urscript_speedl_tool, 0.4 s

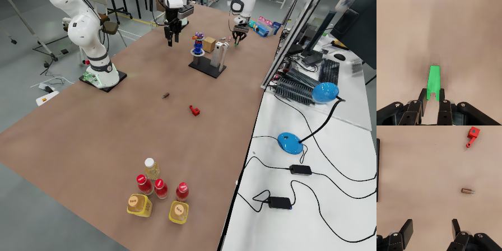R -56 476 901, 2 99 -10, -48 -8 -87, 63. L 501 735 1458, 0 100 -1, -96 0 28, 22. Camera 767, 5 83 56, 100 -6 0

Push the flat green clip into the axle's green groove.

speedl(in_tool([-0.034, -0.035, -0.006, -0.10, 0.15, -0.32]), a=5) # right
rq_move(75) # right
speedl(in_tool([0.091, 0.052, -0.060, 0.00, 0.00, 0.20]), a=5) # left
rq_move(255) # left
